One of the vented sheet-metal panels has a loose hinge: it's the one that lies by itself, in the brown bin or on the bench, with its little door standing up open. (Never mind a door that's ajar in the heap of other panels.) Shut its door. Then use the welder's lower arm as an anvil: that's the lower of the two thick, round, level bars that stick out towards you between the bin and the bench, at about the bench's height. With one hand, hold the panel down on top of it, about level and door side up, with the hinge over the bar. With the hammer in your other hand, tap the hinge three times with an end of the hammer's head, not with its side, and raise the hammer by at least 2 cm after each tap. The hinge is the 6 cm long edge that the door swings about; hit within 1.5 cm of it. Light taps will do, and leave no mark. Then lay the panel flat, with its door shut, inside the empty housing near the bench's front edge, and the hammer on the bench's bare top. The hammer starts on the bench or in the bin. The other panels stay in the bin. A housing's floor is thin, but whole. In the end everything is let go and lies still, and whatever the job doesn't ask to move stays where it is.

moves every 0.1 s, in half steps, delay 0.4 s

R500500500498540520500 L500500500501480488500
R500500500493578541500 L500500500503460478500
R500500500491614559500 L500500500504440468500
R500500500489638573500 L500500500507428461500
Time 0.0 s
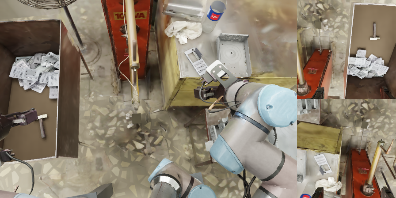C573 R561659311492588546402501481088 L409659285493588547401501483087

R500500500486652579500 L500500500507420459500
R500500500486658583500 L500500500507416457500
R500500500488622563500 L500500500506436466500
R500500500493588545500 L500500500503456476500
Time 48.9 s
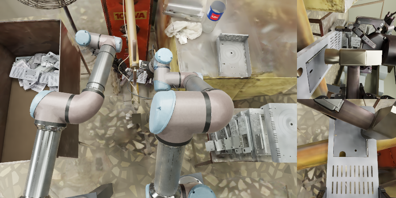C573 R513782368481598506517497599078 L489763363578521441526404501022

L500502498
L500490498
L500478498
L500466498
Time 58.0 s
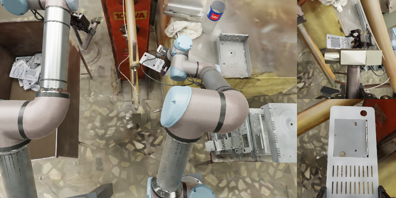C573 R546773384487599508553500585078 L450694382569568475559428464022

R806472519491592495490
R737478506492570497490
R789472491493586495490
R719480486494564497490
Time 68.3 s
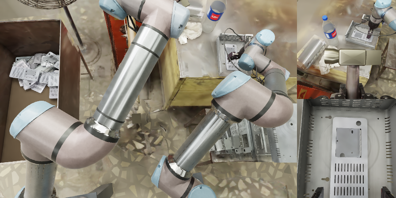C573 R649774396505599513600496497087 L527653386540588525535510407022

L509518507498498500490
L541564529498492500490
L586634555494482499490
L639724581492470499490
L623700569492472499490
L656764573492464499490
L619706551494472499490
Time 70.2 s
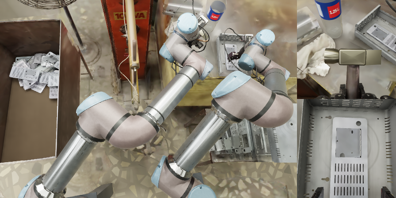C573 R649773396505599513600496497087 L575739401532589533569502428022

L526592481498488498490
L513554490498494498490
L505530495
L502518496
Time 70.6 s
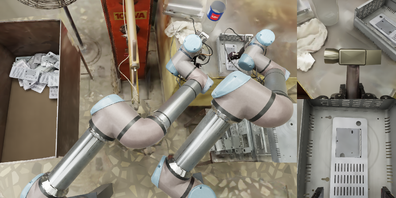C573 R649773396505599513600496497087 L584762397531588535577499436022

L500512498
L500508498
L500506498
hold
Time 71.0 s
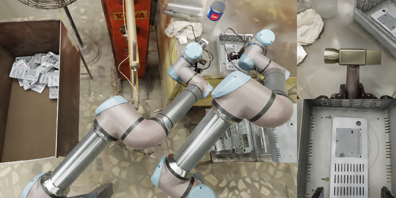C573 R649773396505599513600496497087 L585768396531588536578498438022

hold
hold
hold
hold
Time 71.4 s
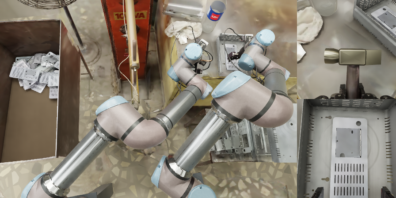C573 R649773396505599513600496497087 L586769396531588535578498438022

L500508502
L500520502
L500532502
L500540502
L505540507
L509540511
L512538516
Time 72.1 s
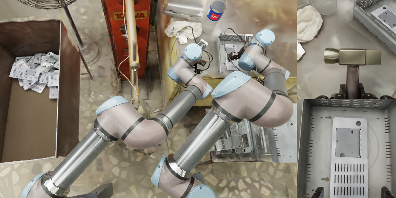C573 R649773396505599513600496497087 L585771396530589535578498438022

L514538518
L512540518
L510544515
L508544513
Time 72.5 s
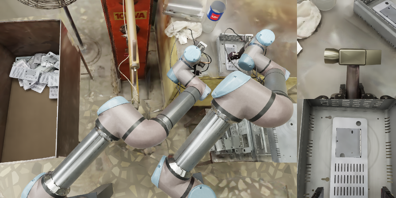C573 R649773396505599513600496497087 L586776396530588535578498438022

L507544511
L503536508
L501524506
L500514504
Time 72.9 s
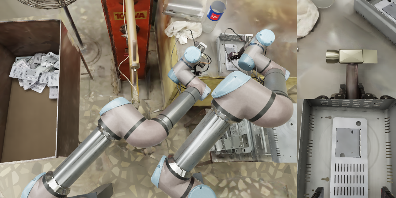C573 R649773396505599513600496497087 L588780398531588535578498438022

L500508504500500502540
L498508502500500502540
L496508502500500502540
L496508502500500502540
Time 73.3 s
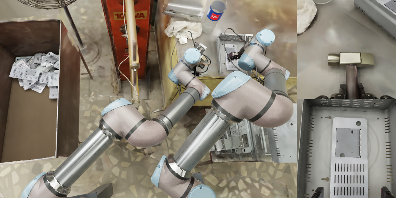C573 R649773396505599513600496497087 L589784399531588536578498438022

L498490502500500500540
L500474502500500500540
L500470502500500500526
L500456502500500500525
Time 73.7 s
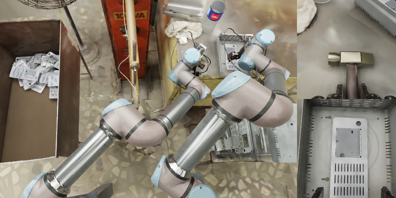C573 R649773396505599513600496497087 L588785399530589535578498438047

L500448502502500498517
L500452500
L500450500
L500448502
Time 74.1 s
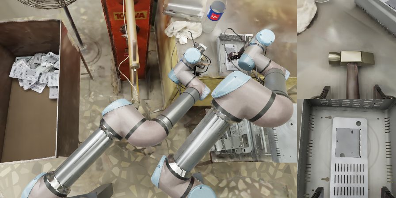C573 R649773396505599513600496497087 L588783399530589535578499438084

L500452502
L500462500
L500472500
L500482500
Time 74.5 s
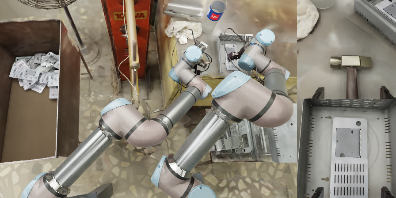C573 R649773396505599513600496497087 L588778399530588536578499438087

L500486500
L500490500
L500492500
L500492500
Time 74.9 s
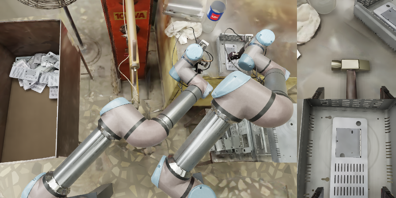C573 R649773396505599513600496497087 L588775399530588536578499438087

L502494500
L502496502
hold
hold
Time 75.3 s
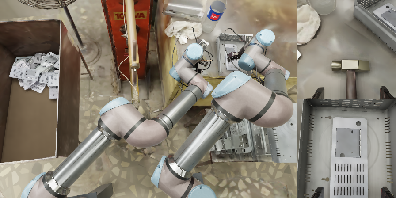C573 R649773396505599513600496497087 L588774399530588536578499438087

hold
hold
L498506498
L498508498
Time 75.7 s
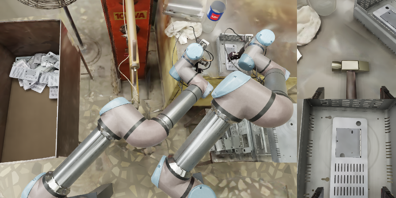C573 R649773396505599513600496497087 L588773399530588536578499438087

L498508498
L498506498
L498504500
hold
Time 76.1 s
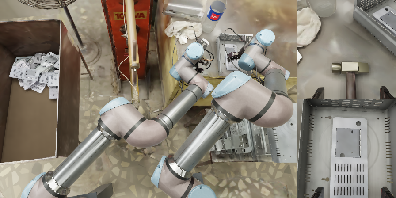C573 R649773396505599513600496497087 L589773399531588536578499438087

hold
hold
hold
hold
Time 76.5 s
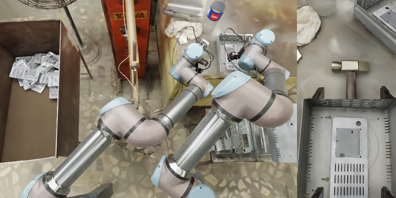C573 R649773396505599513600496497087 L588774399530588536578499438087

hold
hold
hold
hold
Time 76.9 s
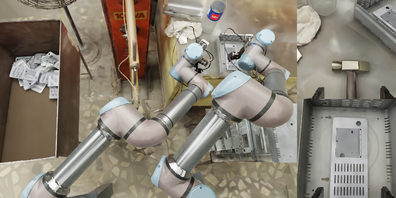C573 R649773396505599513600496497087 L588774399530588536578499438087

hold
hold
hold
hold
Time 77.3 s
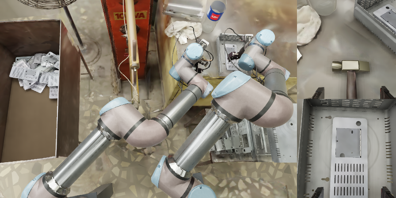C573 R649773396505599513600496497087 L588774399530588536578499438087

hold
hold
hold
hold
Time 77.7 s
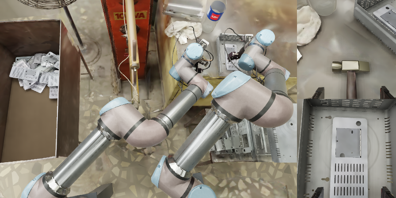C573 R649773396505599513600496497087 L588773399530588536578499438087

done
